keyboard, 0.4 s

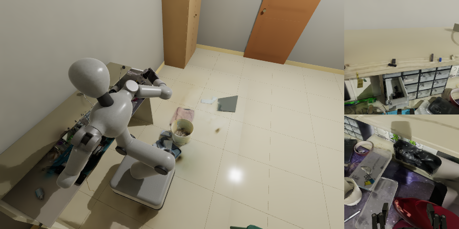R -433 1077 1293, -80 59 -10, -13 -1 99, 69. L -734 1128 829, -77 34 55, 57 -4 82, 15. Camera 1236, 0 75 66, 100 0 0

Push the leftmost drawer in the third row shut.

L> a1 f2 s4 k1
